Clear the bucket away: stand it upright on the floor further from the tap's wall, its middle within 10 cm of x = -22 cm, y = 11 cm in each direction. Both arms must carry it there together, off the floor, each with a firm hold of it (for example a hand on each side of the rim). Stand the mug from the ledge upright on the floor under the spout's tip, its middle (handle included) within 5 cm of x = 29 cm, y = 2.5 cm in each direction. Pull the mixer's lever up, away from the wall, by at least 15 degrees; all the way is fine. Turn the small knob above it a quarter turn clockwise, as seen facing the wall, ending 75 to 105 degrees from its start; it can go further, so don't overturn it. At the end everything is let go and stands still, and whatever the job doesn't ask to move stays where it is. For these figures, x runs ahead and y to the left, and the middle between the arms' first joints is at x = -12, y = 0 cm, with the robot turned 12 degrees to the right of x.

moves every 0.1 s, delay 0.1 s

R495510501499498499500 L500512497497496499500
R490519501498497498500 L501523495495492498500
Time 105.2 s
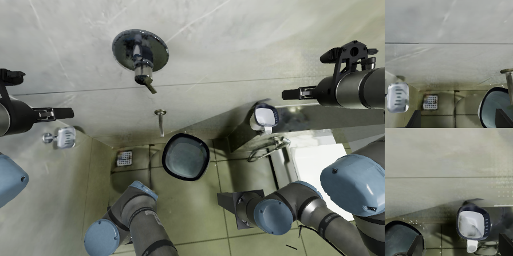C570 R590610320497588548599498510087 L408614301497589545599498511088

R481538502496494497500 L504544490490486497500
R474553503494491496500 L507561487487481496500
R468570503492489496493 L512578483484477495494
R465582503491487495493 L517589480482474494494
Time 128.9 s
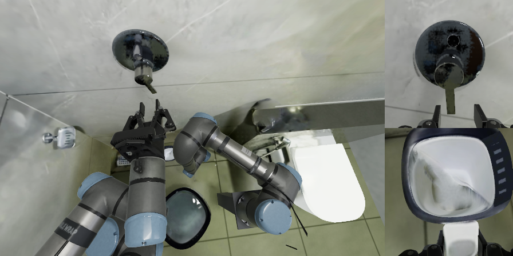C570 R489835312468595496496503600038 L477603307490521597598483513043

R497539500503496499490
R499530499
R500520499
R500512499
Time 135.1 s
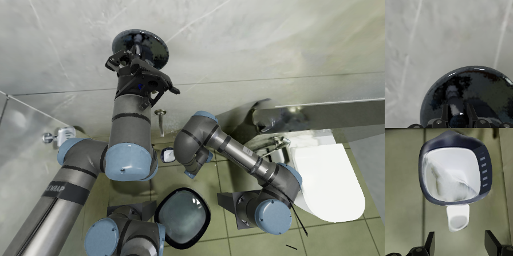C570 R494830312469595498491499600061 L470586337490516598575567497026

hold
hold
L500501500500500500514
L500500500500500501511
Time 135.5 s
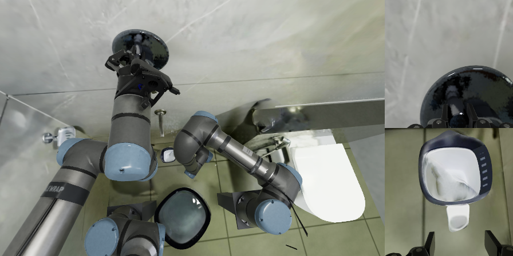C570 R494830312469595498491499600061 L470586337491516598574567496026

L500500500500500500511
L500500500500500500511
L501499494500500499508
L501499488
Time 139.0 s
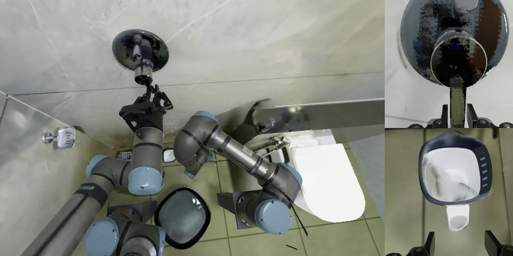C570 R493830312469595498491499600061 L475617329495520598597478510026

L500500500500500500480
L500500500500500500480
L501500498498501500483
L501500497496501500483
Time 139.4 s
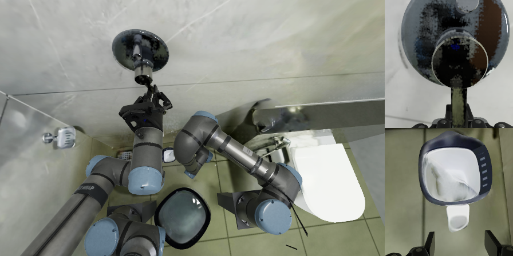C570 R493830312469595498491499600061 L475617329495520598597478510018

L501499494491502499483
L501499492487503499490
L501498489482504498490
L501497486479505498490
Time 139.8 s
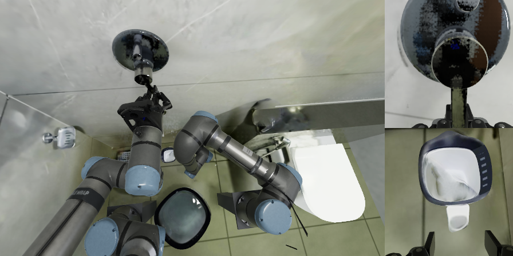C570 R493830312469595498491499600061 L475617328496526596597478510018

L501496485478505497490
L501495485478505497490
L501495487482505497490
L501495489485504498490
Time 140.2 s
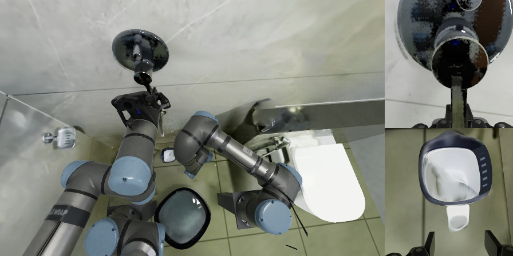C570 R493830312469595498491499600061 L475616325500543590597478510018

L501496492490503499490
L501497495494502499490
L501498497497501500490
L501499498
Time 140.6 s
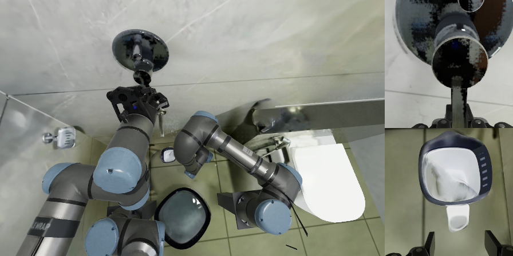C570 R493830312469595498491499600061 L475615323503552586597478510018

hold
hold
hold
hold
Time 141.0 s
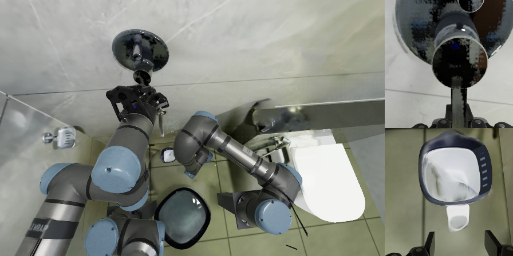C570 R493830312469595498491499600061 L475615323503553585597478510018

hold
L501500499500500500522
L501500499500500500522
L501500499500500500522
L501500500500500500522
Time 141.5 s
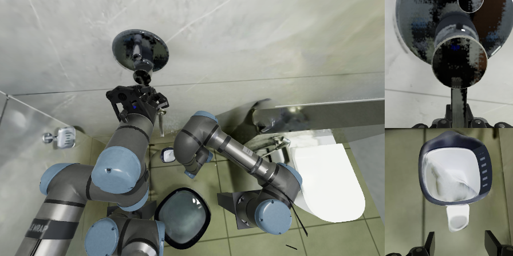C570 R493830312469595498491499600061 L475615323503553585597478510022

L500500495500500500514
L500500490
L501501478
L503502467
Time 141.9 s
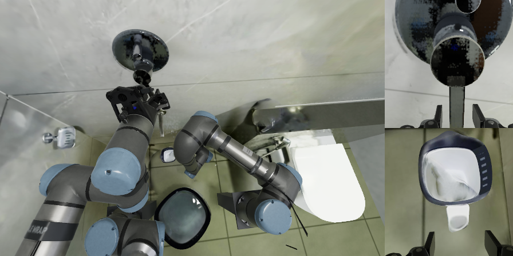C570 R493830312469595498491499600061 L475615322503552585597478509040

L504502459
L504502453
L504502458
L503502464
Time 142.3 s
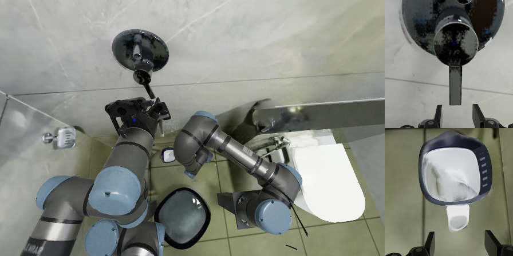C570 R493830312469595498491499600061 L476615313503552585597478509040

L502502476
L501502485
L500502492
L500502496
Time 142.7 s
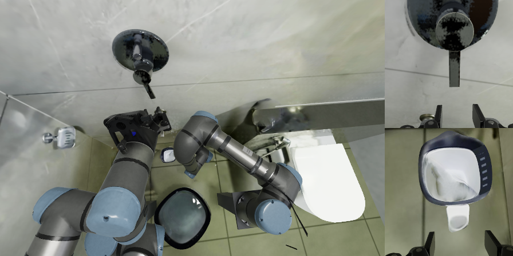C570 R493830312469595498491499600061 L477615306503552585597478509040

L500502498
hold
hold
hold
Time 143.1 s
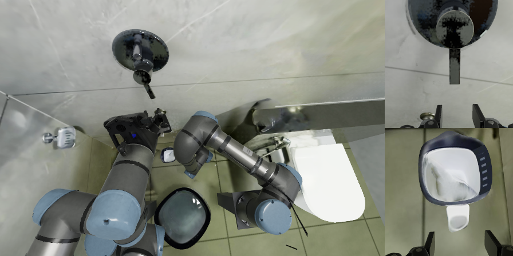C570 R493830312469595498491499600061 L477615305503552585597478509040

hold
hold
hold
hold
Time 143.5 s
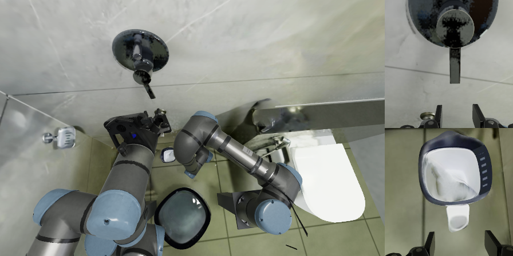C570 R493830312469595498491499600061 L477615305503553585597478510040

hold
hold
hold
hold
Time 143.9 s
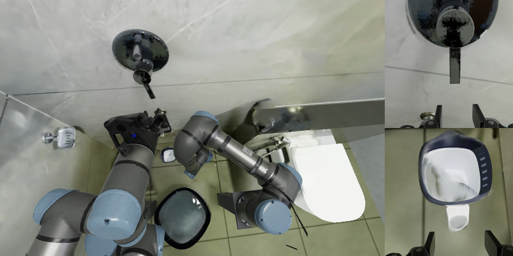C570 R493830312469595498491499600061 L477615305503553585597478510040

hold
hold
hold
hold
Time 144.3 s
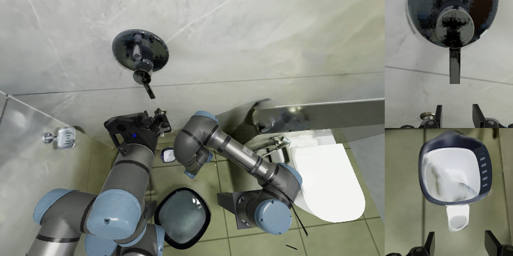C570 R493830312469595498491499600061 L477615305503553585597478510040

done
